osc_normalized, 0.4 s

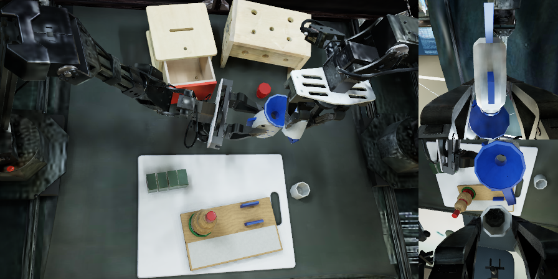R -27 -69 296, -13 20 -97, 4 -98 -21, 35. L 23 -53 166, -22 -97 0, 97 -22 0, 33. Camera -252 200 863, 32 -18 -93, -6 -98 17

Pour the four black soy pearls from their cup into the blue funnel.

[0.056, 0.031, -0.033, 0.014, 0.023, -0.003, 0.25, 0.000, 0.000, 0.000, 0.000, 0.000, 0.000, 0.34]
